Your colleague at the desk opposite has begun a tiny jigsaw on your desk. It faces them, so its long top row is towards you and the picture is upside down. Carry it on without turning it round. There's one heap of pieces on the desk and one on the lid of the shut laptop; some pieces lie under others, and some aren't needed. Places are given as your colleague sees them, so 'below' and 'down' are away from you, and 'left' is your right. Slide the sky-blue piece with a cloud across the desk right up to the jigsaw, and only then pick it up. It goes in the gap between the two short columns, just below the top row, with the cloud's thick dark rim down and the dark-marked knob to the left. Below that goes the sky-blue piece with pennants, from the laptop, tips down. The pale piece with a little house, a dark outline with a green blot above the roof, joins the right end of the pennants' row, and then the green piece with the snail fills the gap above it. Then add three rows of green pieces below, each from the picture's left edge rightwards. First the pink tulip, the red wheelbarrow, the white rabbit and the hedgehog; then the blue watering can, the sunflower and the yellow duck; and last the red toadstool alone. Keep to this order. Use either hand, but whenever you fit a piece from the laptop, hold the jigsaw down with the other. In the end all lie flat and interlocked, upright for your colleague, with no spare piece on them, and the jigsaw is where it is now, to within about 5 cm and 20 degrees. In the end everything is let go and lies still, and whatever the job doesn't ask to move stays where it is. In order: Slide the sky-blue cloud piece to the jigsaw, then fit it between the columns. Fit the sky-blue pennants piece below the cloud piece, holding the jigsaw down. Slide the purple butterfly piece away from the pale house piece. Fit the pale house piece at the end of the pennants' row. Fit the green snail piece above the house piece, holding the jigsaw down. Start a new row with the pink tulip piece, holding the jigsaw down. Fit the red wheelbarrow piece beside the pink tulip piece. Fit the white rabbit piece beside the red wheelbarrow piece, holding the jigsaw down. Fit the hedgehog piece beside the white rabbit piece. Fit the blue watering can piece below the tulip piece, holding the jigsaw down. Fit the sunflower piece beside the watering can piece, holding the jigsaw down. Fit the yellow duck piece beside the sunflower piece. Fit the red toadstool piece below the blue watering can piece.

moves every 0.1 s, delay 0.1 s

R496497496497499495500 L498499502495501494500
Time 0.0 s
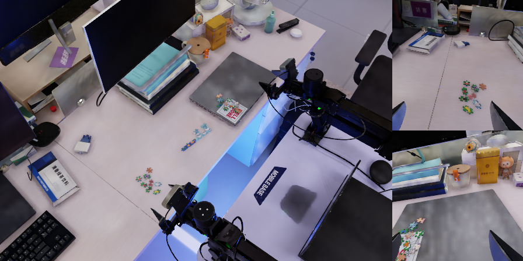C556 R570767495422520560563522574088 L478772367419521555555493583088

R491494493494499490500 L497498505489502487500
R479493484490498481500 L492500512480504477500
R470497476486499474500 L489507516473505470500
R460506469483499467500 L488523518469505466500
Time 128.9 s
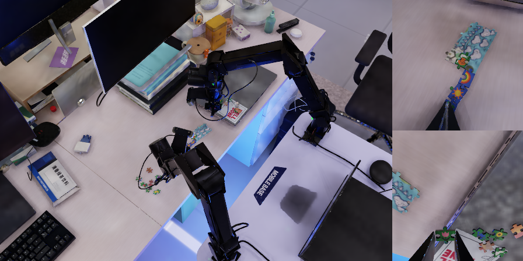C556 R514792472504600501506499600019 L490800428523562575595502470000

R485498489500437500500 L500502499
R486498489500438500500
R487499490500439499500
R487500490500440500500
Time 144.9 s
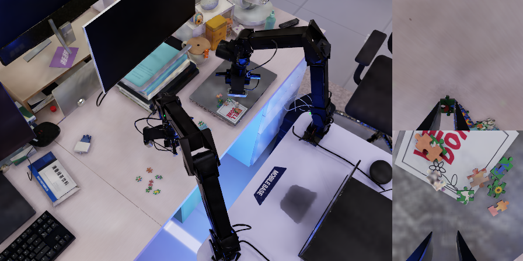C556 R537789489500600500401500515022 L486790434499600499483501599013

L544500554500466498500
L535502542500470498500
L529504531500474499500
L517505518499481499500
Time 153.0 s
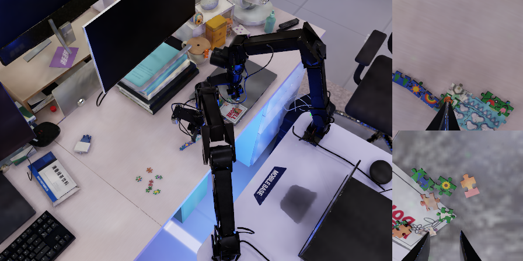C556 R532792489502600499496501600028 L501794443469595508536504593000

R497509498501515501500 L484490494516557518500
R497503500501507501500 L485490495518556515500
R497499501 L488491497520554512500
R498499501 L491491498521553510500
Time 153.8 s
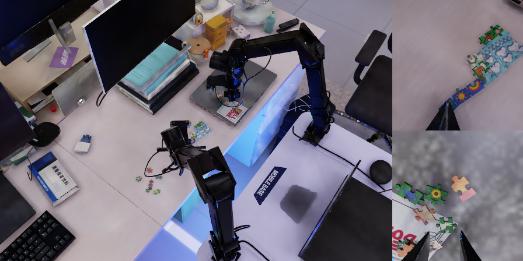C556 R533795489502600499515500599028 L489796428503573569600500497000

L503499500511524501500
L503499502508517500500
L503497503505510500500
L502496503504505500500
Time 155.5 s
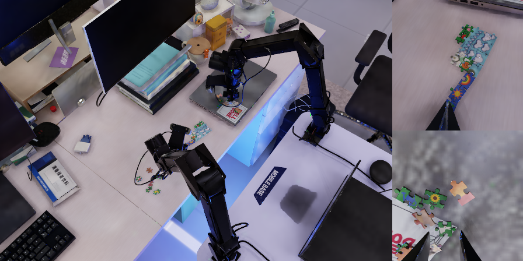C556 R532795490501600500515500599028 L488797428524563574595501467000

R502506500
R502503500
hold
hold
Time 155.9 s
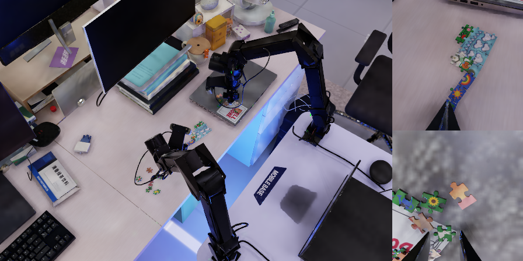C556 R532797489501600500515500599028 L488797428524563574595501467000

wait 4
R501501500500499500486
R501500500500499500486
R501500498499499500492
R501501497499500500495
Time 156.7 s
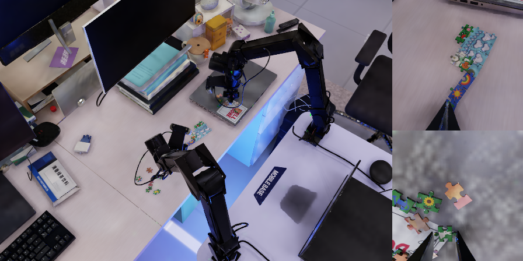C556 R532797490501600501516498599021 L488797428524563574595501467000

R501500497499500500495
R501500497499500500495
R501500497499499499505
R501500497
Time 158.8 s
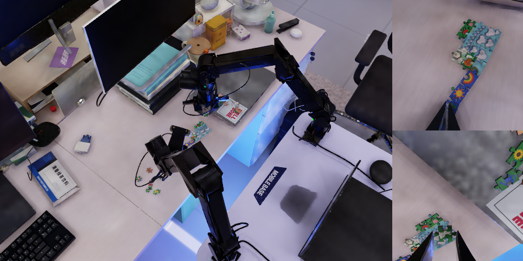C556 R513793466503600496600497497021 L487800429524563574595502467000

R471505482501554501500 L500504499
R476507486501551501500 L500503499
R484510493502544501500 L500503499
R489511498502539501500 L500503499
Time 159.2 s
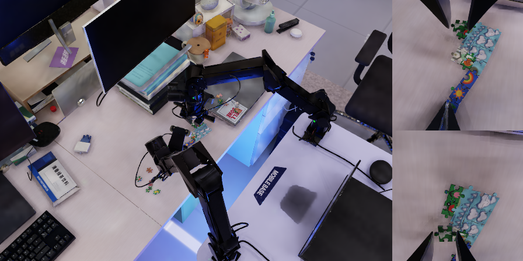C556 R504796454501600496579496439021 L487800429524562574594502467000

R494507503503524502500 L500503499
R498503505503511502500 L500503499
R498499506503504502500 L500503499
R496494506503502503500 L500503499
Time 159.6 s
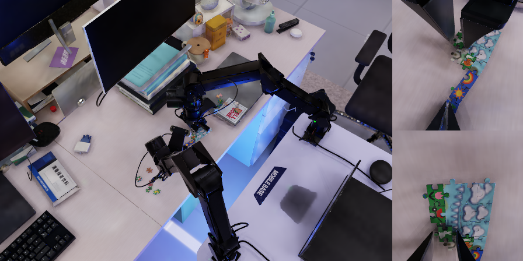C556 R504801451503600496561495421021 L487800429525562575594502467000

R495492506503501503500 L500502499
R496492506503501503500 L500502499
R496492506503501503500 L500502499
R496492506503501503500 L500502499
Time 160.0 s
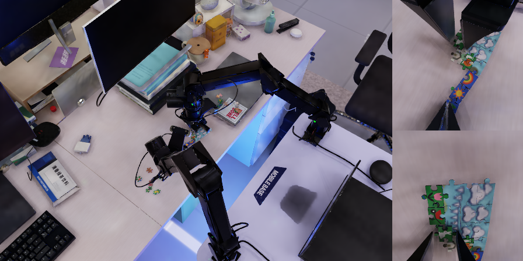C556 R504801451502600496560496420021 L487800429525562575594502467000

R497495504502501502500 L500502499
R498497503 L500502499
R499499502 L500502499
L500502499
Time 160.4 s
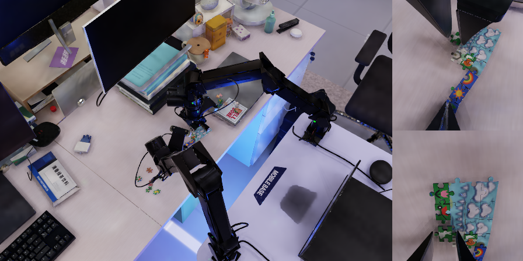C556 R503800452500600498560498420021 L487800429525562575594502467000

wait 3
R500501501
R499503501
R500502501
R500502501
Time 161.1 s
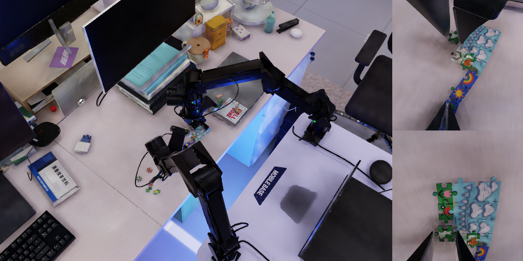C556 R503800453500600498560499420021 L487800429525562575594502467000

R501503500
R501504500
R501504500
R501503500
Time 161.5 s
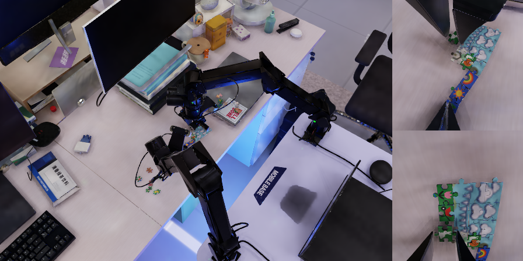C556 R503800453500600498559499420021 L487800429525562575594502467000

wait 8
R500500499500498500500
R500500498500497500500
hold
hold
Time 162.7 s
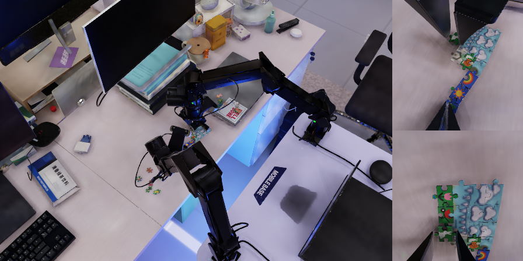C556 R503801453500600498560499420021 L487800429525562575594502467000

hold
hold
hold
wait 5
R500500500500500500514
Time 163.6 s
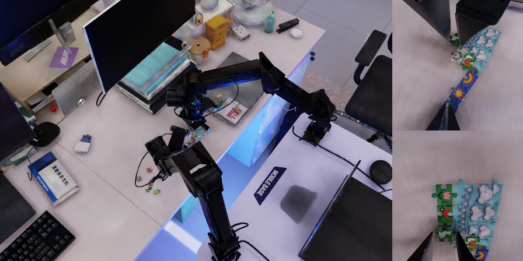C556 R503801453500600498561499421021 L487800429525562575594502467000

hold
R500500500500500500496
R500500500500500500491
R500500500500500500495
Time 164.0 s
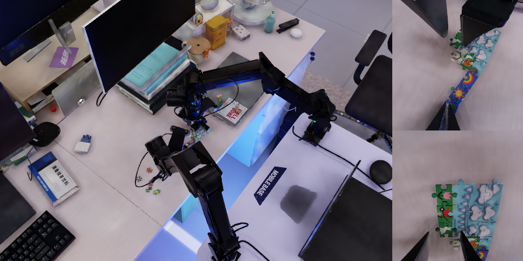C556 R503801453500600498561499421026 L487800429525562575594502467000

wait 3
R500496500
R500492500
R500492500
R500495500
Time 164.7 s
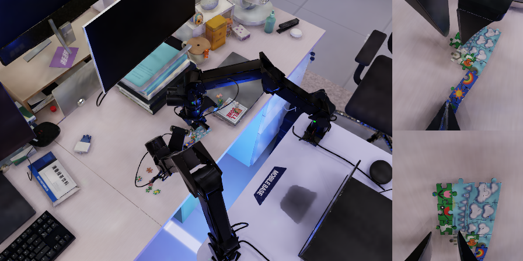C556 R503799453500600498561499421024 L487800429525562575594502467000

R500497500
R499498500
R499498500
R499498500
hold
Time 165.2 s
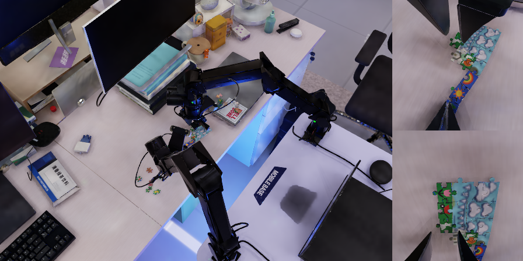C556 R503799453500600498561498421024 L487800429525562575594502467000

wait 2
L499498500501500501500
L499494501502500502500
L498490502503500502500
L497486503504500503500
L497485503505501502500
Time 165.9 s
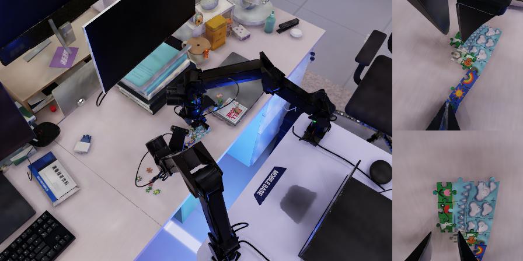C556 R503799453500600498561499421024 L487800429523563574595503468000

L498483505506501502500
L499484505506502501500
L498486505505501501500
L499488505505502501500
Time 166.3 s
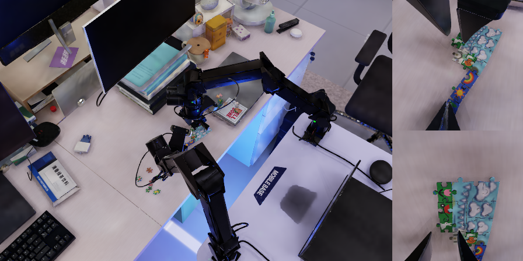C556 R503799453500600498561499421024 L487799428522563575595505468000

L498487506505501501500
L498487506505501501500
L498487506505501501500
L499490505505502500500
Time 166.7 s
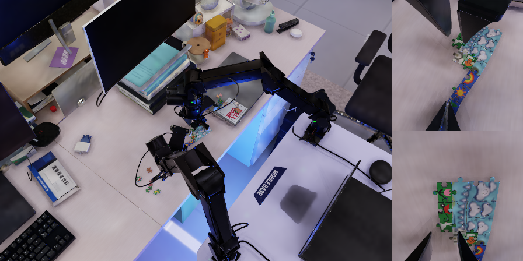C556 R503799453500600498561499421024 L487798429521563575595506468000

L500493503504502500500
L501496502
L500498501
hold
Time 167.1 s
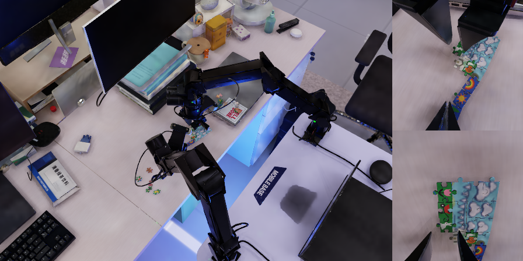C556 R503799453500600498561499421024 L487796430523560577594507467000

hold
R507487506 L500497499499496500522
R513475513500499500500 L499494498497492500522
R531474530500497500500 L494494494494483501516
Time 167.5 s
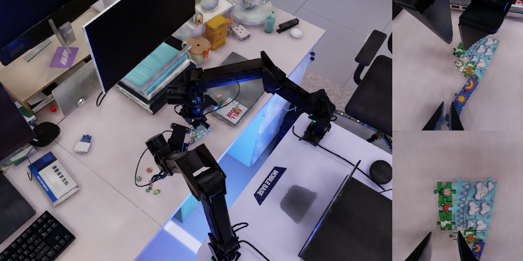C556 R504796453499600498562499421024 L487795430521560577595507469012

R546482544501497499500 L493497490491476501500
R552492551501496498500 L489499484488466500500
R548498550501495500500 L485499480486460499500
R535505536500495500500 L480501474484453496500
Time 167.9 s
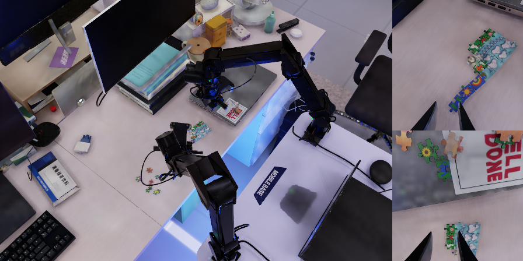C556 R521788470501600499563498423024 L486791426497568573600508497021

R523509524500496500500 L478503469483448493500
R509508509 L476504464482444490500
R503505503 L475503461483441488500
R499502500 L474505457485439485500
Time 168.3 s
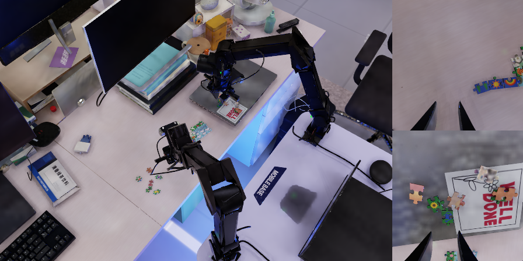C556 R530789478501600499566499425024 L482789418466582546584504554021

R500503500 L475508453487438483500
R500503500 L477508453490438481500
R501503500 L477507454492439481500
R501502500 L480508458496443481500
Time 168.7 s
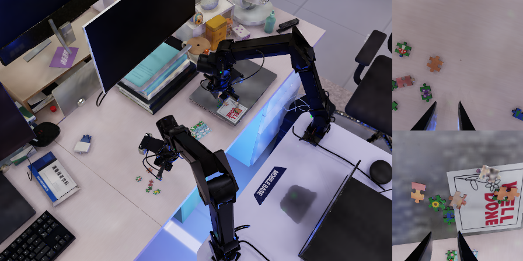C556 R529789478500600499567499425024 L474789408466594508526501596021

L484509461499445482500
L487510466502450484500
L490510471503455486500
L493511478503463489500
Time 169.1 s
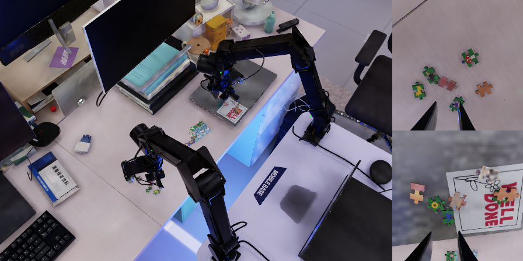C556 R530790478501600499567499425024 L465790398488599495461500592021

L495511483503468491500
L498513488502477494500
L500515490501484496500
L501511493499492498500
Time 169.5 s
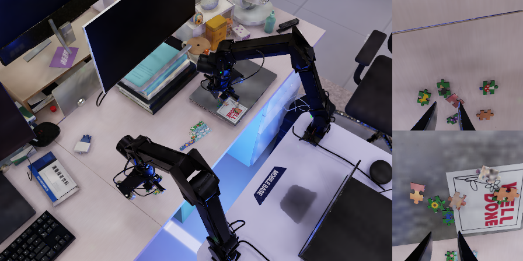C556 R530790478501600499567499425024 L462793394499600499431500573021

L501506495498496499500
L501504495497498499500
L502504494497499499500
L502504494497499499500
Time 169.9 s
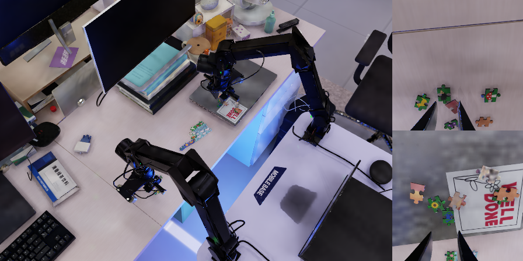C556 R530790478501600499567499425024 L462795394500600501428499569021

L502503495497499499500
L501503495497500499500
L501502495
L500500497
hold
